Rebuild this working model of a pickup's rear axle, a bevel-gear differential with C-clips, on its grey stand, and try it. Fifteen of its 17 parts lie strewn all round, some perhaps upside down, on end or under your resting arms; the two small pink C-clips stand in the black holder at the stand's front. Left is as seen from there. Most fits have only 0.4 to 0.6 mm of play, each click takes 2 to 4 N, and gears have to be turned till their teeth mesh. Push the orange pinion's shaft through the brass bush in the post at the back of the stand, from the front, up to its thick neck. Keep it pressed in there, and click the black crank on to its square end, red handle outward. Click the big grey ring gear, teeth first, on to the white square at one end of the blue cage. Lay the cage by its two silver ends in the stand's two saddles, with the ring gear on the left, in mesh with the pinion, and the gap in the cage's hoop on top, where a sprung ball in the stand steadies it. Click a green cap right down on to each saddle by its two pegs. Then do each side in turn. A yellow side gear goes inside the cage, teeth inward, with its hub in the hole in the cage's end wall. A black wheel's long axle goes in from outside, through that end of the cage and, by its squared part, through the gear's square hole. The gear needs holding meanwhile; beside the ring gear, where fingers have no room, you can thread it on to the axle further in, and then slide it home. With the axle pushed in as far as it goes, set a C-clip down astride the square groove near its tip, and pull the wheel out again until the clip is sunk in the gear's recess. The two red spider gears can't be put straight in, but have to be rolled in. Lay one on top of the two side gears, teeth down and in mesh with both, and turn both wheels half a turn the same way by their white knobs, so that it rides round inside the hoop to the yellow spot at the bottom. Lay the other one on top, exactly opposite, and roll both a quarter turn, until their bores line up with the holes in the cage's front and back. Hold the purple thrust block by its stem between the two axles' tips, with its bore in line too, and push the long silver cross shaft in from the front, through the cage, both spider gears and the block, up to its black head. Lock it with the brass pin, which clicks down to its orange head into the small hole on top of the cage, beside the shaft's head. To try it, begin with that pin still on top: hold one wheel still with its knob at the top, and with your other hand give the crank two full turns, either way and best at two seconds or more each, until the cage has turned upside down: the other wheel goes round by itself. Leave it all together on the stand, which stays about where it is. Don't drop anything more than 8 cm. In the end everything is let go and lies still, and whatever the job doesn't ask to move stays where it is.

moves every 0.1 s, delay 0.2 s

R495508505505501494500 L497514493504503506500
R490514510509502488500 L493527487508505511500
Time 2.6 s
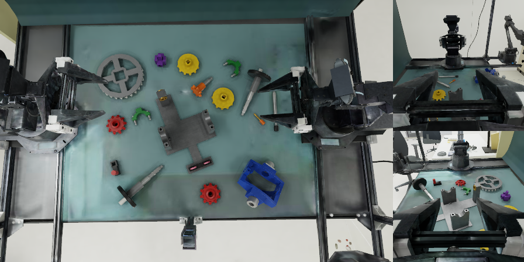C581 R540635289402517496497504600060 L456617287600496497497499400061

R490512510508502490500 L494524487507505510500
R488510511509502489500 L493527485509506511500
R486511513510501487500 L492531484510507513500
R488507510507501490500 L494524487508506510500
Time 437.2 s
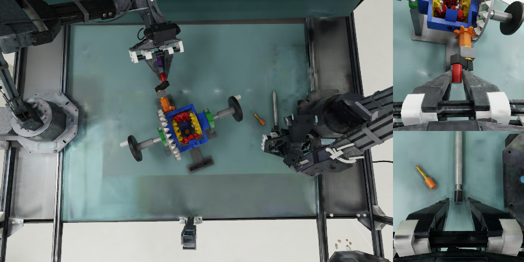C581 R572696284498581558600501502031 L478673319515561422410475463014

R499506505
R500506505
R500506505
R500507506
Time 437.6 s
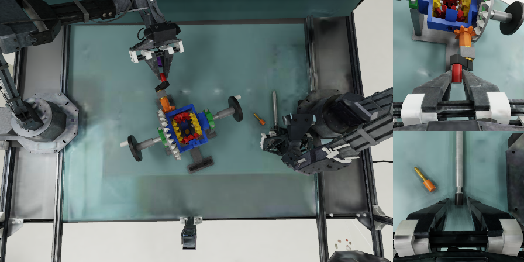C581 R572698285498581559600502501031 L478673319515561422410475463014

R500500500
R500500500500500500500
hold
hold
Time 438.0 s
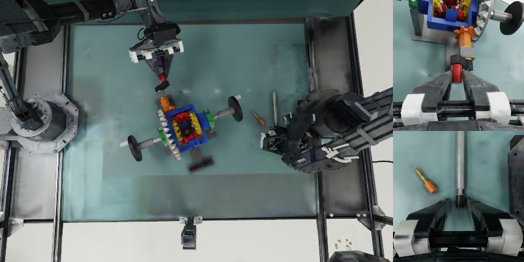C581 R572698285497581559600502502031 L478673319515561422410475463014

R501499501
R501498503
R501498503
R500498502
R499498500
hold
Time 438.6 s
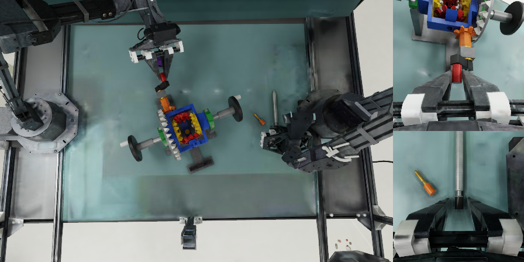C581 R572698286498581559600502502031 L478673319515561422410475463014

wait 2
R500499500500500500475
R500499500500500500475
R500500500500500500487
R500500500500500500494
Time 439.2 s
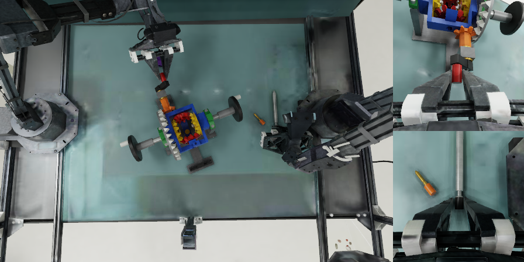C581 R572698286497581559600502502013 L478673319515561422410475463014

R500500500500500500494
R500500499500500500494
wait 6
R499480500
R499460499
R497445498500498500490
R495441495499496499490
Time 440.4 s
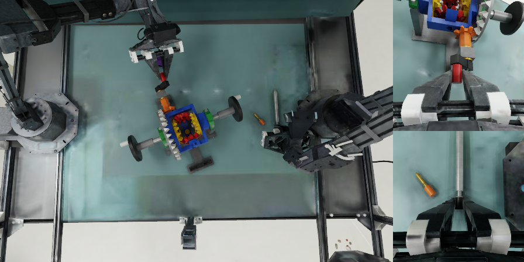C581 R573690287498580560600501503013 L478673319515561422410475463014

R490441492500492498490
R487442489501489497490
R484449486502485496490
R481455484502482496490
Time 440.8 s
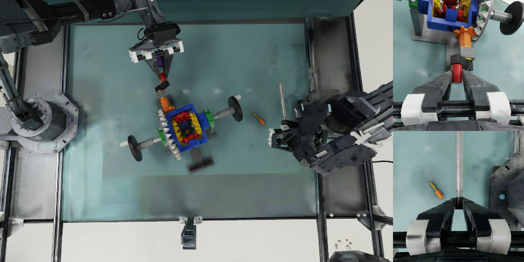C581 R571672286497579561599496511013 L478673319515561422410475463014

R479470483502480495490
R478481483502479495490
R478490483502479495490
R477495483502479496490
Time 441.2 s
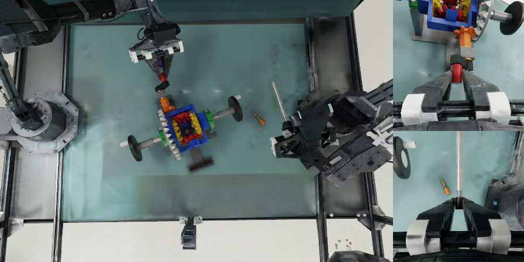C581 R565661281489578561592485536013 L478673319515561422410475463014

R476496482502479496490
R477497481502479495490
R477496481502479495490
R477496481502479496490
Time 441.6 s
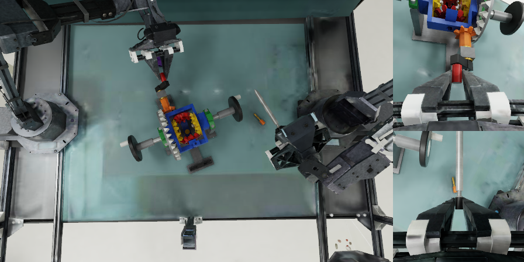C581 R559661276481578560578475557013 L478673319515561422410475463014

R476496481502479496490
R476496481501479496490
R476499480501479496490
R476501481501479496490
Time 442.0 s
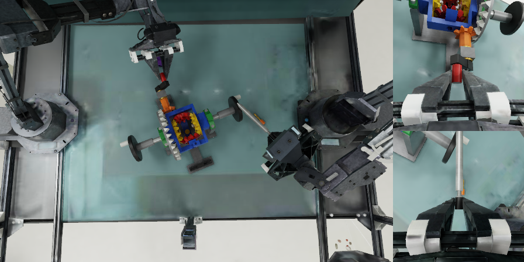C581 R554661272474578557561467572013 L478673319515561422410475463014

R476512481501479496490
R476522480501479496490
R479530483501483497490
R484536488501486498490
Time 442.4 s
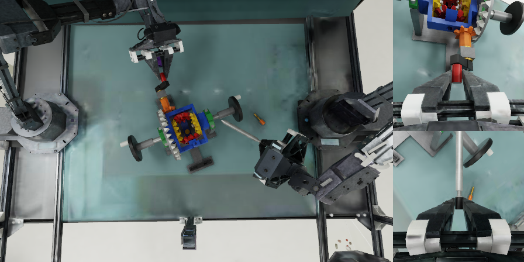C581 R547668266466579551536461585013 L478673319515561422410475463014

R488531492501490499490
R487530497500493499490
R487528501500496500490
R487525503500498501490
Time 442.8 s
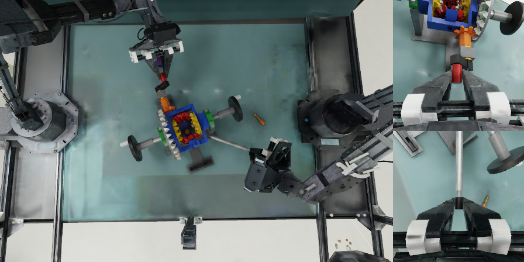C581 R543679264463579548524458588013 L478673319515561422410475463014

R490519502
R491514502
R491511503
R492510503
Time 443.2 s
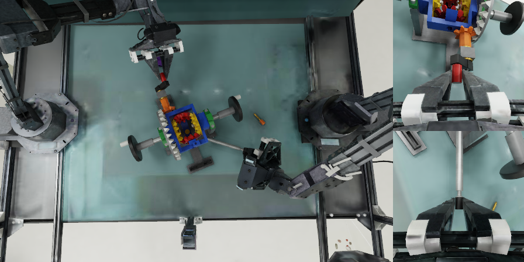C581 R541686265462579548522457588013 L478673319515561422410475463014

R492508502
R493507501
R494507501
R493506502
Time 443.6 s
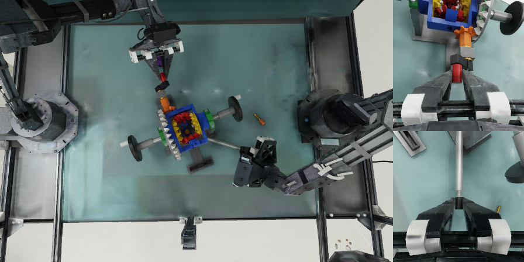C581 R540689266462579548522457588013 L478673319515561422410475463014

R494506502
R495504501
R496501500
R496499498
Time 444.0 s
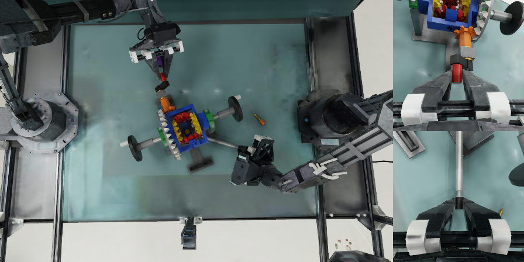C581 R539692268462579548522457588013 L478673319515561422410475463014

R497499499
R497499499
R496499498
R497499499
R498499498
R498499499
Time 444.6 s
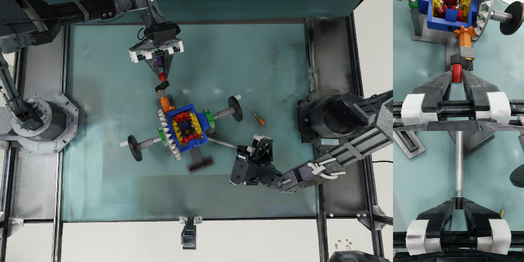C581 R538692267462579548523458588013 L478673319515561422410475463013

R498499499
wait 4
R492500501
R486500504499499501490
R482501507
R481502508
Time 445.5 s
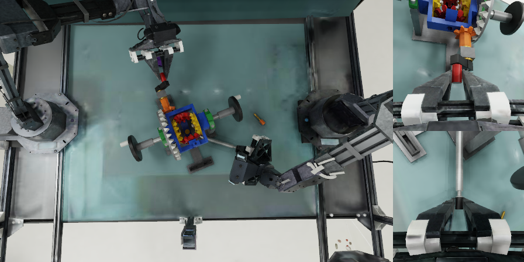C581 R536692268461579547523459588013 L478673319515561422410475463013

R480502507
R480501506
R480501506500500501490
R480501506
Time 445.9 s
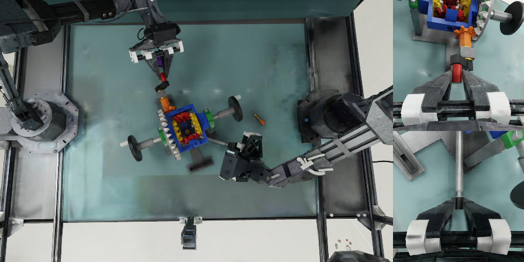C581 R529692270461579547523460588013 L478673319515561422410475463013

R480500506
R483501505
R487500503
R490500502
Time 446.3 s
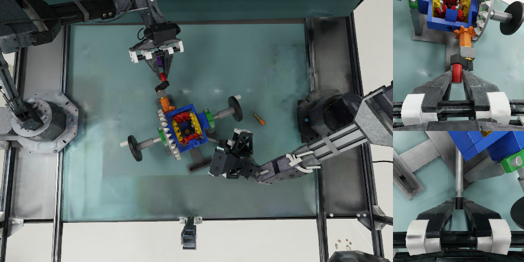C581 R522692273460579547524460588013 L478673319515561422410475463013

R491500502
R491500502
R491501502
R491500502
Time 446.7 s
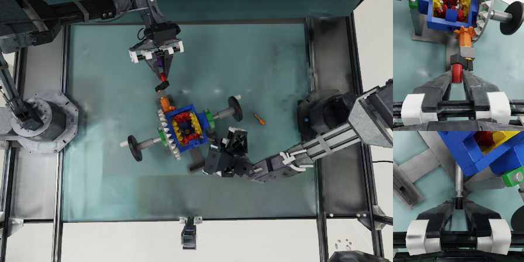C581 R519693274460579547524460588013 L478673319515561422410475463013

R491500502
R494499501
R497500501
hold
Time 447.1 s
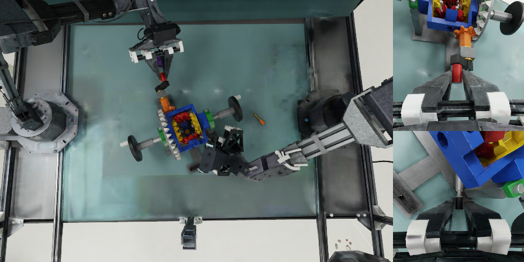C581 R517693274460579547524460588013 L478673319515561422410475463013

hold
hold
R499499499
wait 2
R499500500
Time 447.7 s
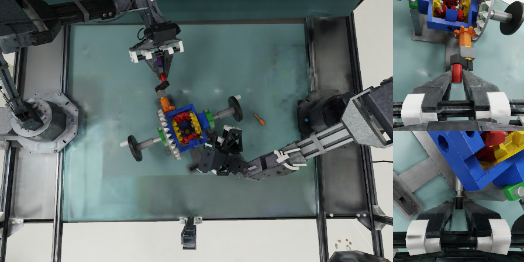C581 R516693274460579546524460589013 L478673319515561422410475463013

R499502499
R500504499
R500504500
R500502500
R501502500
hold
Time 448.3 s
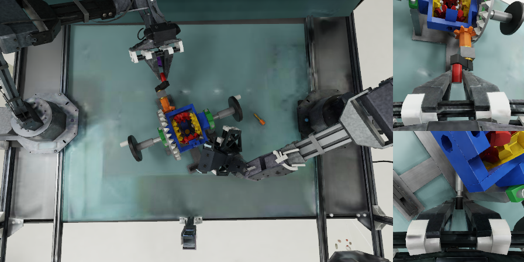C581 R516694274460579546523460589013 L478673319515561422410475463013

R501502501
hold
hold
hold
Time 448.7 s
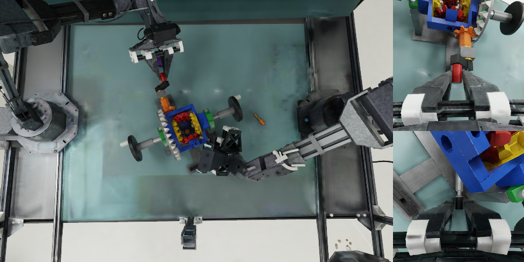C581 R516694274460579546523460589013 L478673319515561422410475463013

hold
R501501498
R502501494
R502501494
R502500492
R502500489
R501500490
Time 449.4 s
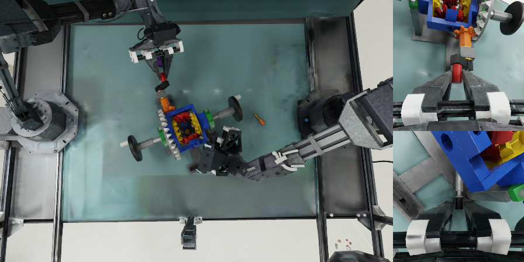C581 R516694274460579547524460588013 L478673319515561422410475463013

R501500488499498500490
R501499488
R501499486499493501490
R502499486500490501490
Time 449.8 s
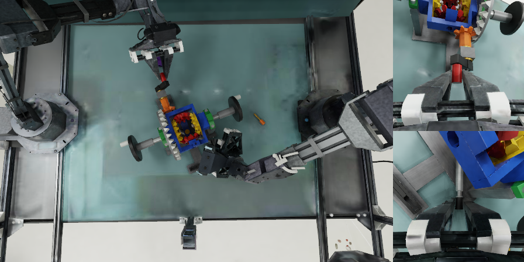C581 R517695272460579547524460588013 L478673319515561422410475463013

R503499489500491500490
R504497489500491500490
R504496488499490500490
R503496490500492500490
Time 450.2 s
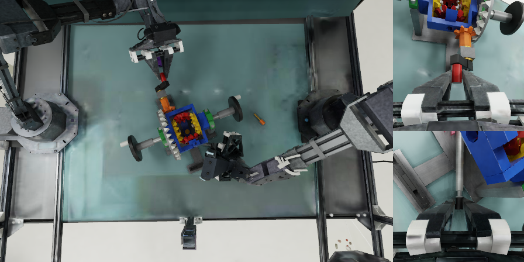C581 R517696269457579544517460590013 L478673319515561422410475463013

R502495489500493501490
R502495489500493501490
R502495490500493501490
R501495489499494501490
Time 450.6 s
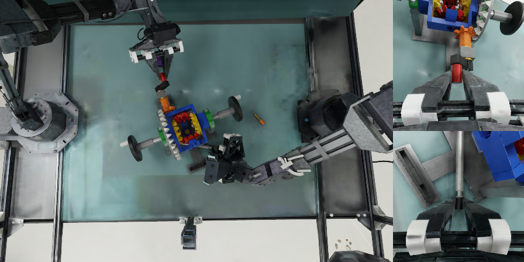C581 R518696267454579541511460591013 L478673319515561422410475463013

R501495486499493501490
R501495486499493500490
R501494487500494501490
R501494488500495501490
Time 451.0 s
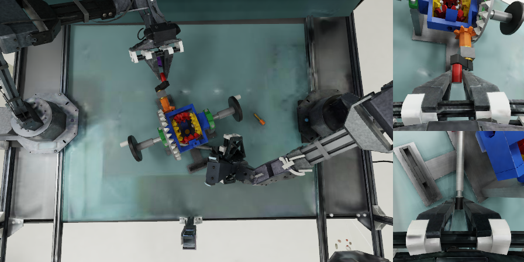C581 R518696267453579539509460591013 L478673319515561422410475463013

R501495488500495501490
R501495488499495501490
R501495488499495501490
R501496490499495500490
R501497494500497500490
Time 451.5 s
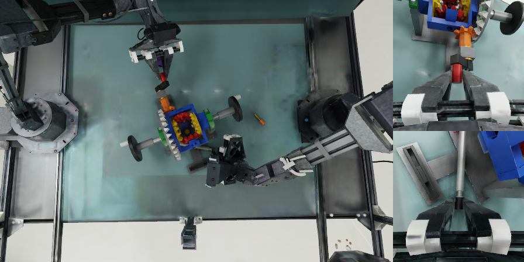C581 R518695265452579538507460591013 L478673319515561422410475463013

R501499502
R499499508
R499500507
R499500506
